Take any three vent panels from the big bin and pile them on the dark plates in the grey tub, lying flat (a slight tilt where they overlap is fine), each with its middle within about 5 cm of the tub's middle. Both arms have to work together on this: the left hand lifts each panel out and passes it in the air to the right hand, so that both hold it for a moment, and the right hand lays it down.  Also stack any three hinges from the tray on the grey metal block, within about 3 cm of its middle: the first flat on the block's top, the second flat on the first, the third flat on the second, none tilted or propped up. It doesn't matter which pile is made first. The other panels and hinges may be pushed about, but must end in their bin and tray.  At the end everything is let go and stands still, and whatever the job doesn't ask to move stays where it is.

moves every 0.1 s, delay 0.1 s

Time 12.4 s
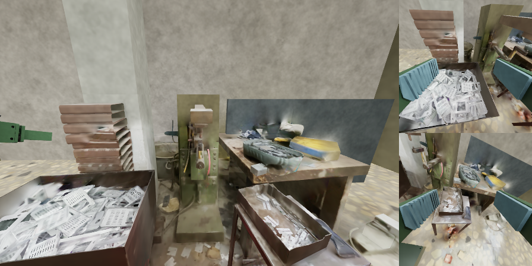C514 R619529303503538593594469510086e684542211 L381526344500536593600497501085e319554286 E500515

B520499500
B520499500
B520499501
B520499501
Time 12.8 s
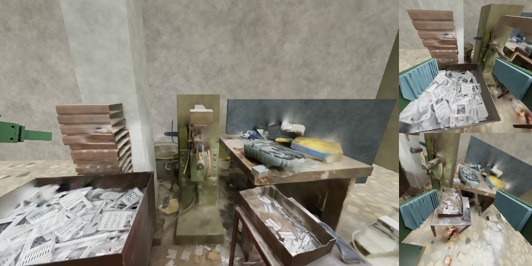C515 R619536298504538593595469509086e683549205 L381533341501536593600497500085e319561284 E500515

B519499501
B519498500
B519498500
B520499500
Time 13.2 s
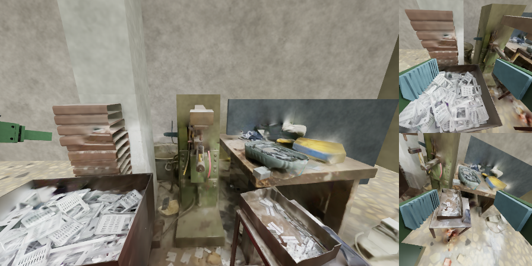C515 R619528303503538593594469510086e685542211 L381525345500536593600497501085e320554287 E500515

B520499501
B520499501
B520499500
B519499500
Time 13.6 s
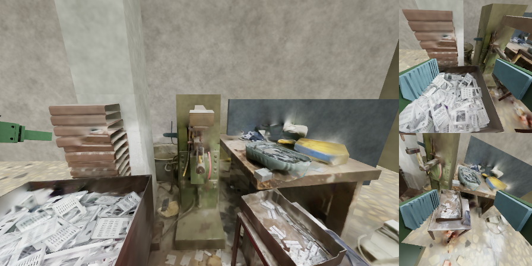C515 R617531301504538593595469508086e681544208 L380528346502536593600497499085e317556289 E500515

B519499501
B519499501
B519499500
B520499500
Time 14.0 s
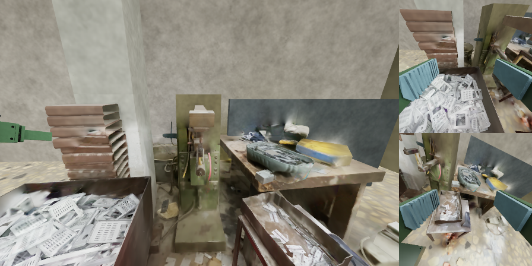C515 R617532304503538593594469510086e682545212 L379529345500536593600497501085e317557287 E500515

B520499500
B520499501
B520499501
B519499500
